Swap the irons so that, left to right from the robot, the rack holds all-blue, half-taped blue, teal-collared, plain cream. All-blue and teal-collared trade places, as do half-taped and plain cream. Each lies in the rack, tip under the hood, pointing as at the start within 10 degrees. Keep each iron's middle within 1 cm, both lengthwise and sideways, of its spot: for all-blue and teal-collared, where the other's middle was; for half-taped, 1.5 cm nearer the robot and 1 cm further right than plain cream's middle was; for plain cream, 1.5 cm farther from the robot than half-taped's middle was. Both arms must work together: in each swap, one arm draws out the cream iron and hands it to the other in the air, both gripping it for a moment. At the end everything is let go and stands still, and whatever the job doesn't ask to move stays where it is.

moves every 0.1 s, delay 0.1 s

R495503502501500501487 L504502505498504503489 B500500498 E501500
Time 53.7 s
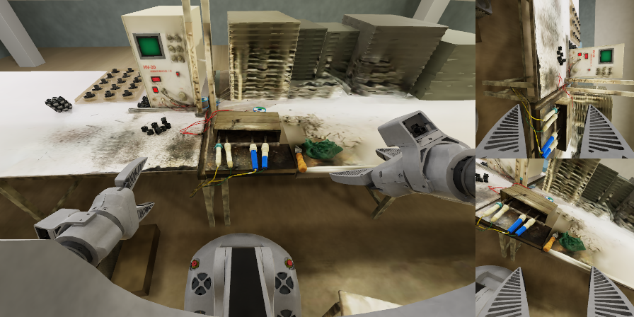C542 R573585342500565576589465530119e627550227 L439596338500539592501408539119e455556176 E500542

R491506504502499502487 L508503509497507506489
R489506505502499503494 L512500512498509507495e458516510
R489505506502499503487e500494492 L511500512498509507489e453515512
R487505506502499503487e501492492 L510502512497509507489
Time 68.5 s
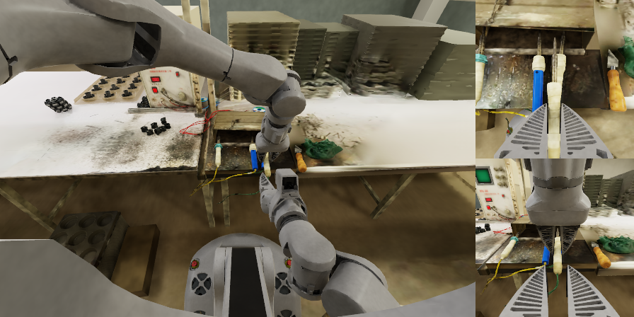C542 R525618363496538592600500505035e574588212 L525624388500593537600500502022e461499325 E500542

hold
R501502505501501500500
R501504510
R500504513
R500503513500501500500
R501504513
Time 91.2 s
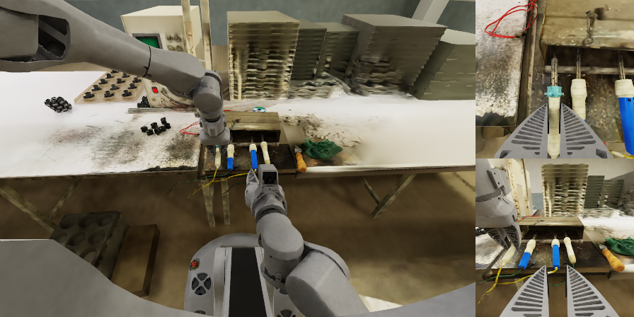C542 R516618367498537593600499502033e561590215 L479628402499593537600500504021e432497324 E500542

R500502498 L500493491
R500502499 L502493489
L503494491
L505494492
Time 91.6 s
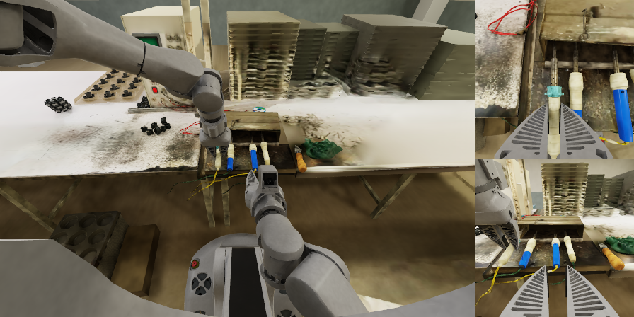C542 R516619367498538593600500502033e560590215 L479626398499593537600500504021e430495323 E500542

L509494492e506491499
L509495494e508491499
L511496497
L513498497
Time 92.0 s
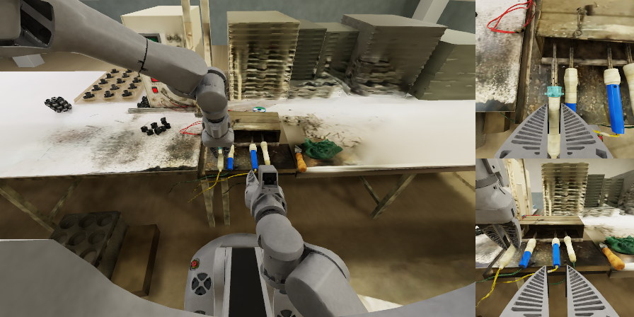C542 R516619367498538593600500502033e560590215 L482624395499593537600500505021e431492322 E500542

L512499497
L512500497
L513500497500500500490
L511500498
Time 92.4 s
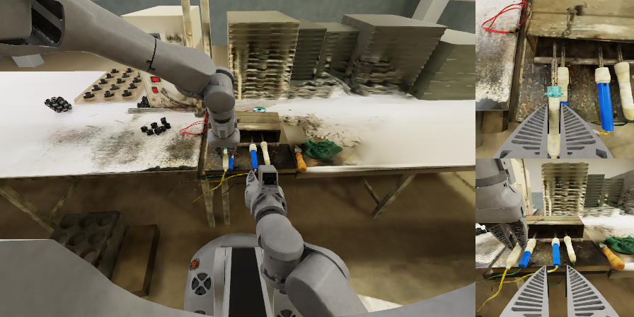C542 R516619367498538592600499502033e560590215 L488624395499593537600500504021e434492323 E500542

L511500497
L513500497
L511500498
L511501498
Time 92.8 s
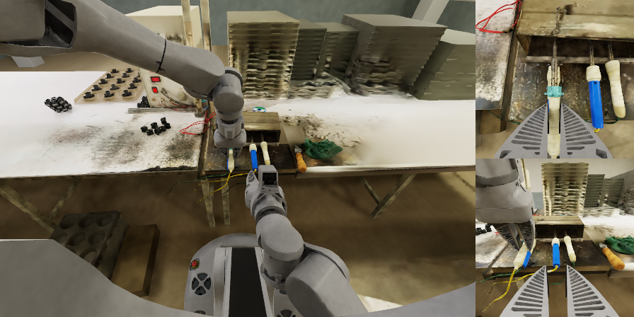C542 R516619367498538592600499502033e560590215 L493624394499593537600500503021e437493324 E500542

L513501497499500500490
L511500497
L511500497
L513501496
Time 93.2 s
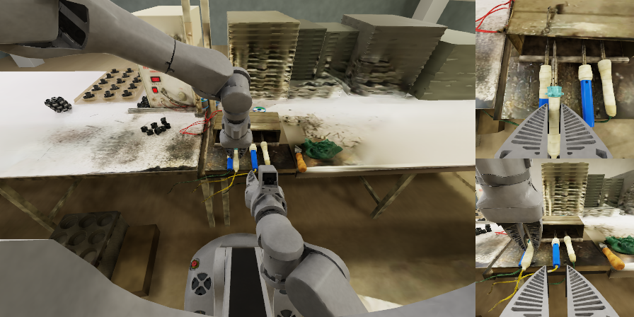C542 R516619367498538592600499502033e560590215 L497624393499593537600500503021e441493324 E500542

L511501496
L511501497
L512500497
L511500497
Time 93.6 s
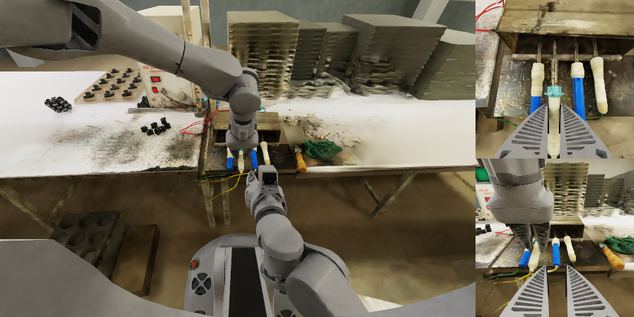C542 R516619367498538592600499502033e560590215 L503624392499593537600500502021e444494325 E500542

L510501498
L510501498
L509500498
L507500498
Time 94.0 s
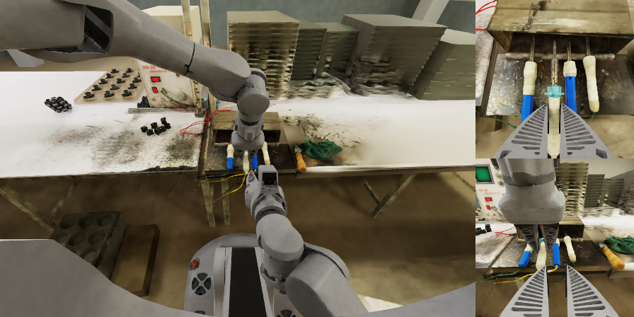C542 R516619367498538592600499502033e560590215 L507624391499593537600500502021e447495325 E500542

L507500498500500500490
L507500498
L506500499
L505500499
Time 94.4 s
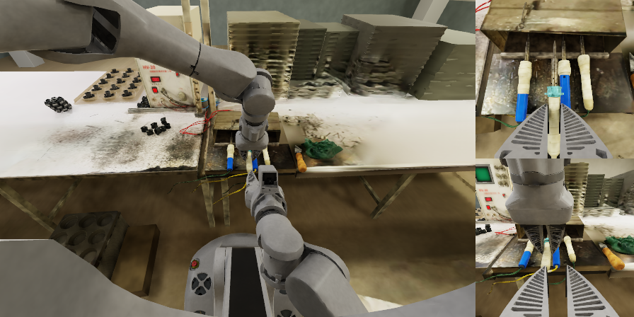C542 R516619367498538592600499502033e560590215 L510624391499593537600500502021e449495325 E500542

L505500498
L504500499
L503501499
L503501499
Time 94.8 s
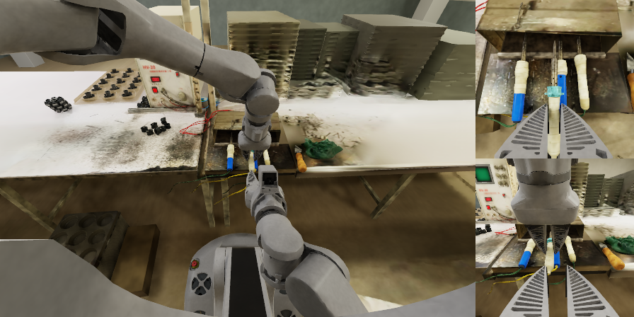C542 R516619367498538592600499502033e560590215 L512624391499593537600500502021e451496325 E500542

L503500499
L502500499
L502500499
L502500499
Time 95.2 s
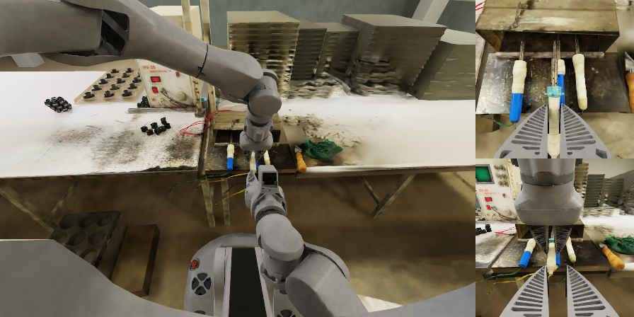C542 R516619367498538592600499502033e560590215 L513624391499593537600500501021e452496325 E500542

L502500499
L502500499
L502500499
L502500499
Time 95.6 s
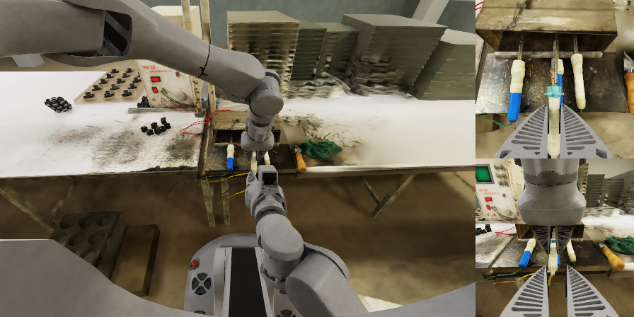C542 R516619367498538592600499502033e560590215 L514624390499593537600500501021e452496325 E500542

L502500499
L503500499
L503500499
L502500499
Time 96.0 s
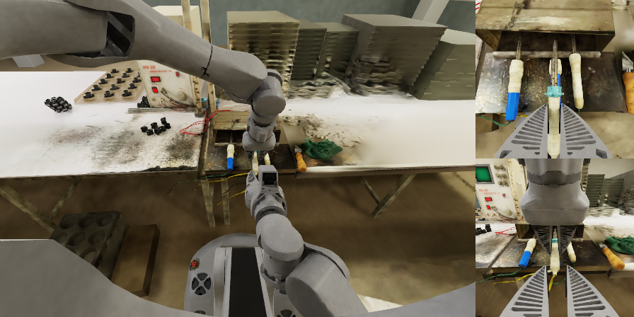C542 R516619367498538592600499502033e560590215 L515624390499593537600500501021e453496325 E500542

hold
hold
hold
hold
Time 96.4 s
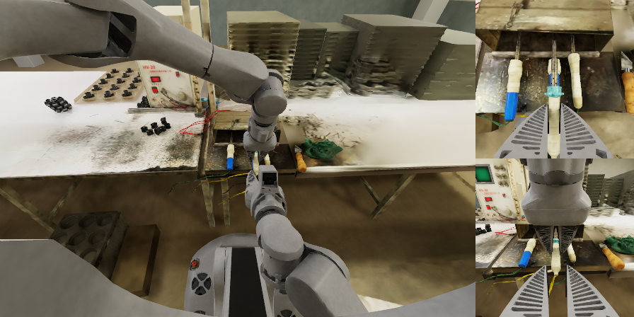C542 R516619367498538592600499502033e560590215 L515624390499593537600500502021e454497325 E500542

hold
hold
R500502505
R499504510
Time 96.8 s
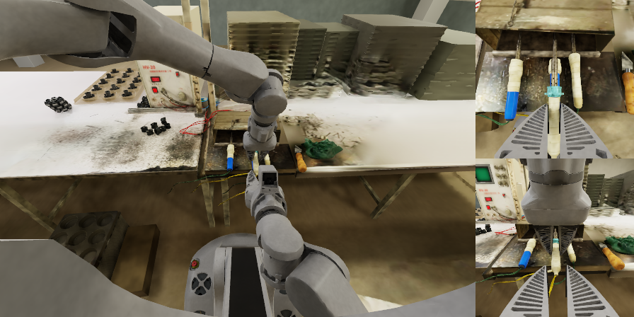C542 R516619367498538592600499502033e560590215 L515624390499593537600500502021e454497325 E500542

R499503513
R499502514
R499502515
R498502515
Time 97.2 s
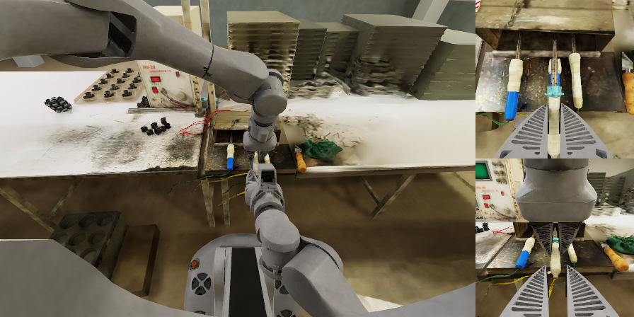C542 R516621371499539592600499502033e558592218 L515624390499593537600500502021e454497325 E500542

R498502514
R499501514
R499500515
R499500516
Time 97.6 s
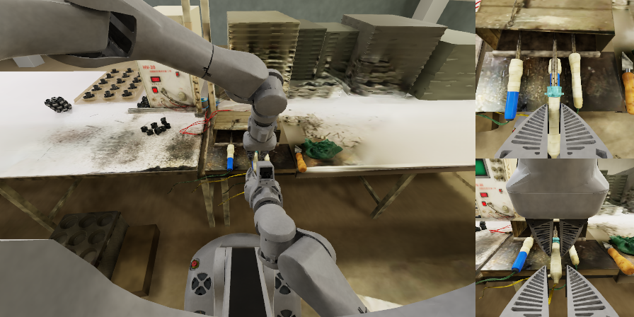C542 R516624377499539592600498502033e557593223 L515624390499593537600500502021e454497325 E500542

R499498510501500501467
R499496505501500501467
R499496503501500501479
R499496503501501501479
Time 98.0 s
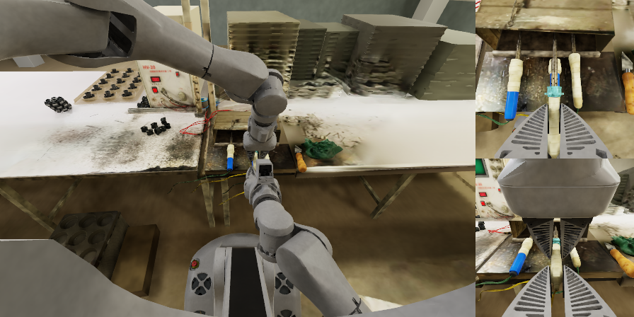C542 R515625379498539592600499502022e556593225 L515624390499593537600500502021e454497325 E500542

R499496503501501501479
R500496502
R500497502
R500497502
R500497501
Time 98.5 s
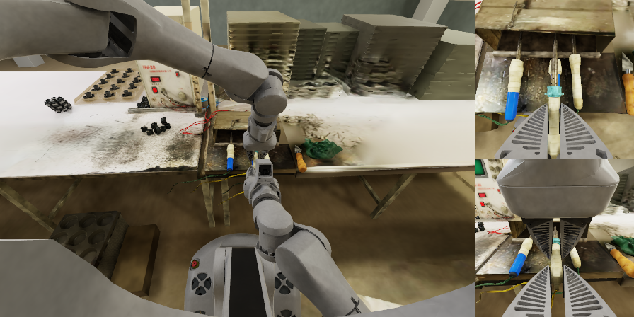C542 R515625379499539592600499502022e556594225 L515624390499593537600500503021e454497325 E500542

R500497501 L501501499500501500514
R500497501 L501501499500501500513
R499497501 L500501499500501500512
hold
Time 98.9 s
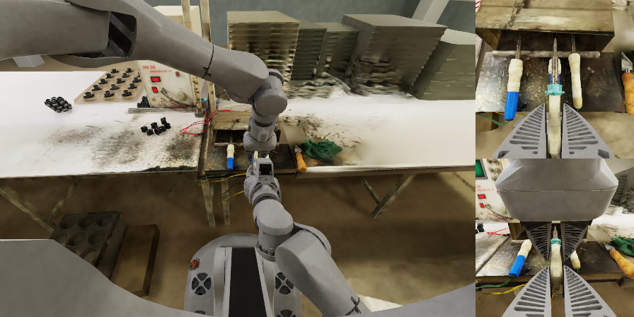C542 R516624379499538592600499501022e556594225 L516624390499593537600500503030e454497325 E500542

hold
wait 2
L500494500
L500487500
L500487501
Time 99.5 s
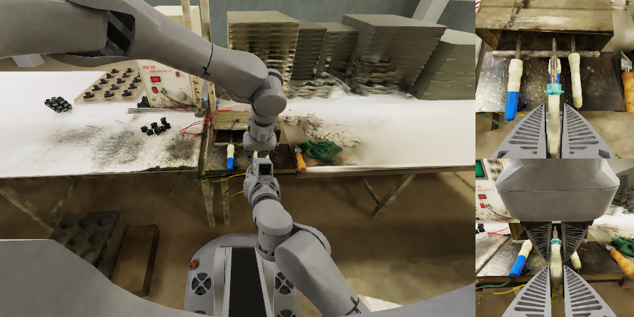C542 R515624379499538592600500502022e556594225 L515623390499593537600500502032e453496325 E500542

L500488500
L500486499
L501488499
R506500500 L501493501
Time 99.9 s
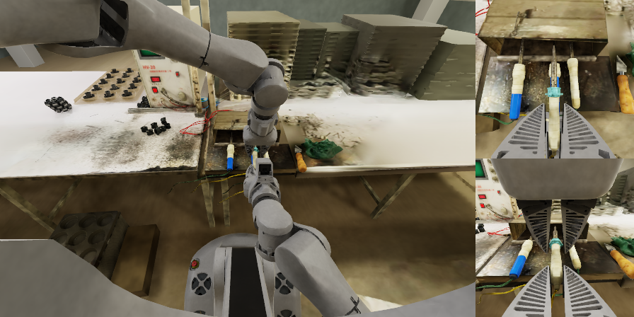C542 R515624379499538592600500502022e556594225 L515618390499593537600500502032e452493324 E500542

R512499499 L500497503
R514501499 L500498504
R512504497 L501498503
R513503498 L501498503
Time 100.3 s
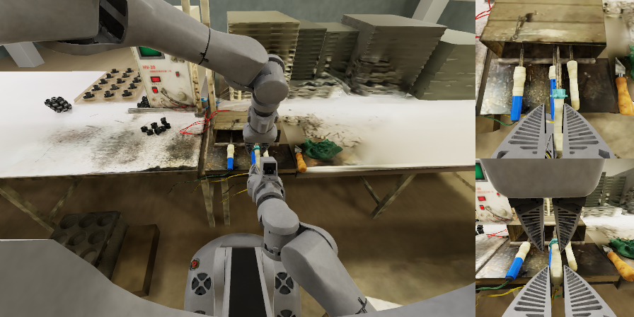C542 R518623379498537593600500502022e558593224 L515617391500593537600500501032e452493324 E500542

R513503498 L500499504
R512502498 L499499503
R511502498e510500499 L500500502
R509503498e510500499 L500500501
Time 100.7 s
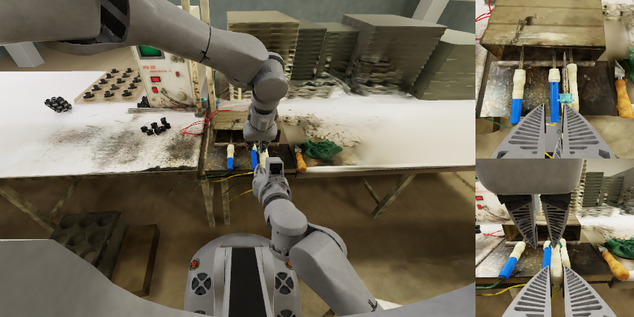C542 R522623379499538593600500502022e560593223 L515616393499593537600500501033e453493324 E500542

R510501500 L501500501
R509501500
R507502499 L501500500
R506502498
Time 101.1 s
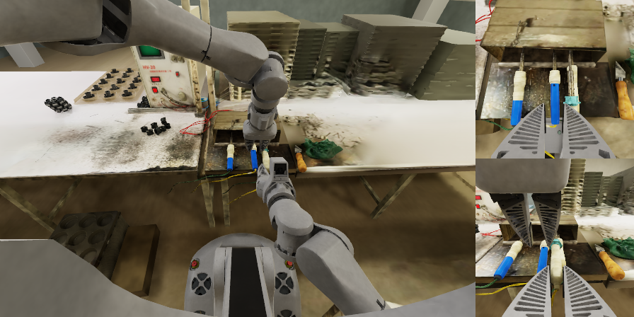C542 R525623379499538593600499502022e562593223 L515616394499593538600500501033e453493324 E500542

R505501499 L501500500
R505501499
R505501499 L502500500
R505501499 L502500500
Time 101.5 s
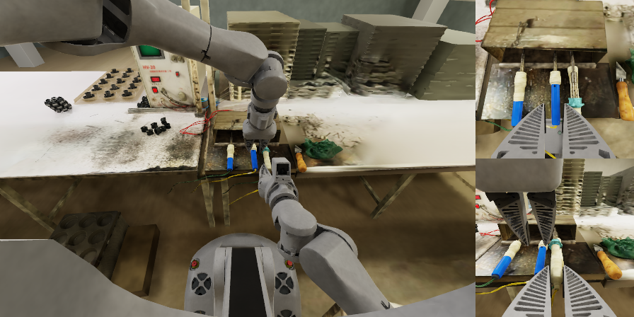C542 R526623379499538593600499502022e563593223 L515616395499593538600500502033e453493324 E500542

R505501500 L502500499
R505501500 L502500499
R504501499 L503500499
R504501499 L503500499
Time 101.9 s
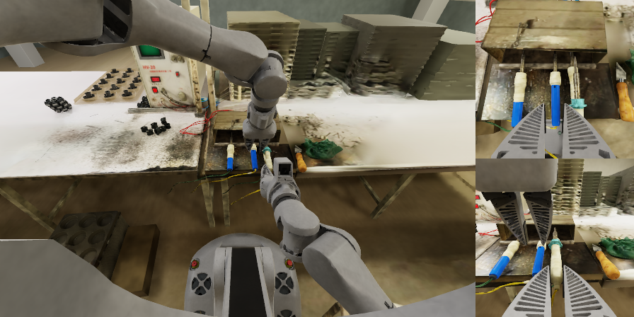C542 R528623379499538593600499502022e564593222 L515616395499593537600500502033e454493324 E500542

R504501500 L501500500
R505500500
R505500499 L501500501
R504501499 L501500501
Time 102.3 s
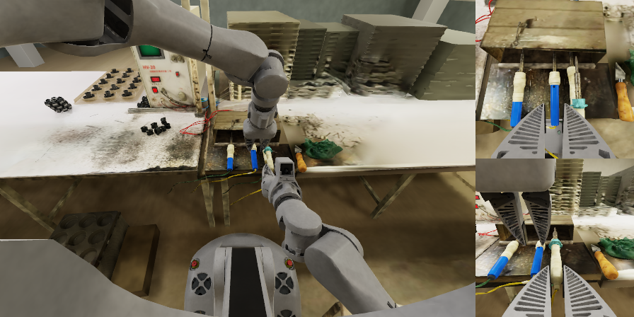C542 R529623379499538593600499502022e565593222 L515616395499593537600500502033e454493324 E500542

R504502499 L500500501
R504501499 L500500502
R504501500
R503501500
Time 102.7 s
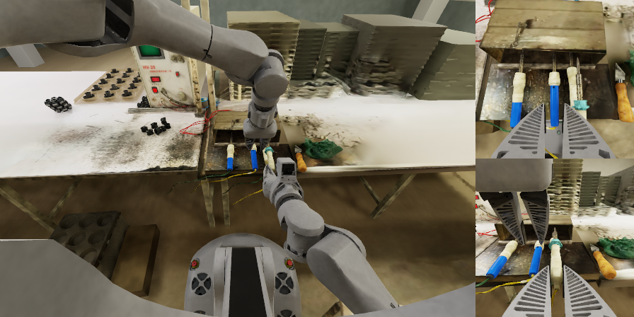C542 R530623378499538593600499502022e565593222 L515616395499593537600500502033e454493324 E500542

R502501500
hold
hold
hold
hold
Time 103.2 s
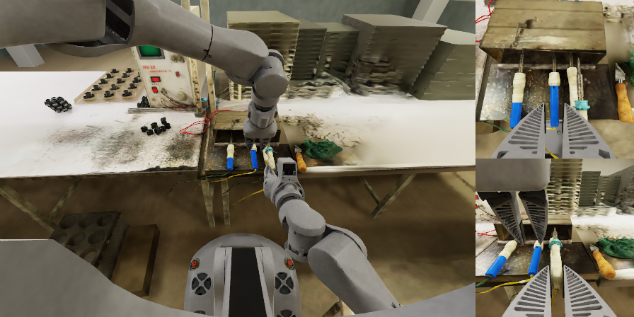C542 R530623378499538592600499502022e565593222 L515616395499593537600500502033e454493324 E500542

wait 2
L500505504
L500510509
L499514511
L498515513
L498515512
